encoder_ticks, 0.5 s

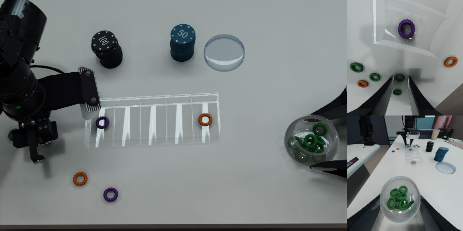R joints -2 111 52 -35 -69 -97, 291 -156 25, 1 94 -35, 100 -1 0, 74. L joints -10 105 71 -53 -1 67, 328 251 12, -1 0 -100, -97 -24 1, 33. Camera 5 3 685, 45 6 -89, 0 -100 -7
2020,3314,2643,1649,1259,948,74,1937,3244,2854,1440,2040,2805,33

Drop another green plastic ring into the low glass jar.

2020,3314,2643,1649,1259,948,33,1935,3226,2889,1388,2039,2803,0
